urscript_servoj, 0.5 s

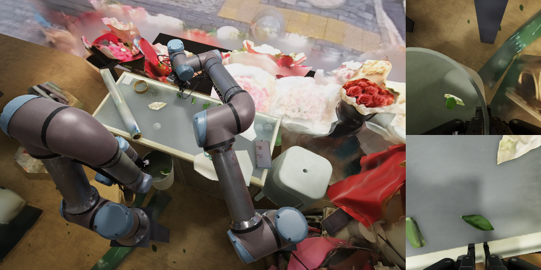R joints 112 -27 40 -103 -90 52, 750 137 24, 1 0 -100, 50 87 0, 12. L joints 71 -69 158 -180 -94 -28, 289 330 -77, 0 -7 -100, -18 98 -7, 5. Camera -81 -23 1033, 46 3 -89, 2 -100 -2
servoj([1.9486, -0.4716, 0.7027, -1.8008, -1.5643, 0.9127]) # right
rq_move(220) # right
servoj([1.2441, -1.2051, 2.7550, -3.1402, -1.6347, -0.4942]) # left
rq_move(239) # left

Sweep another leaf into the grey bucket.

servoj([1.9471, -0.4662, 0.7029, -1.8056, -1.5643, 0.9113]) # right
rq_move(219) # right
rq_move(253) # left
